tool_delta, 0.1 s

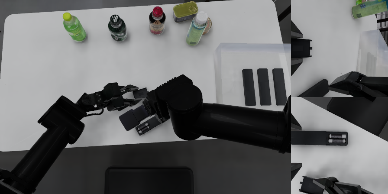R 27 753 102, -6 100 -6, -52 2 85, 56. L -50 813 173, 81 53 26, 29 3 -96, 37. Camera 853, -2 98 20, 100 2 0

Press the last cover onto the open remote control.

R495514434498510496501 L525502483504508529486
